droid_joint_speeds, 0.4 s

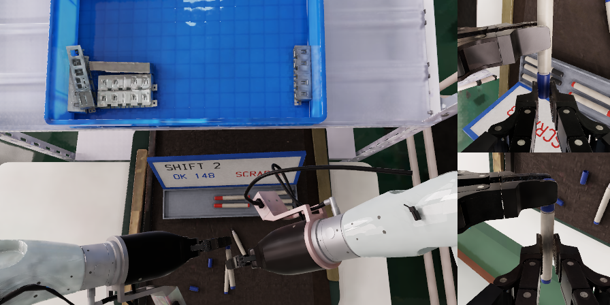R joints 98 -79 -76 27 -66 -88 92, 358 41 249, -28 58 -77, 10 -78 -62, 9. L joints -84 47 59 -75 78 71 57, 401 60 245, 8 -66 -75, -17 73 -66, 10. Camera 452 25 871, 22 6 -97, 5 -100 -5

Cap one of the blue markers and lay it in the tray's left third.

[0.02, 0.01, -0.16, 0.00, 0.15, 0.04, -0.02, 1.00, 0.00, 0.00, 0.00, 0.01, 0.00, 0.00, 0.00, 1.00]
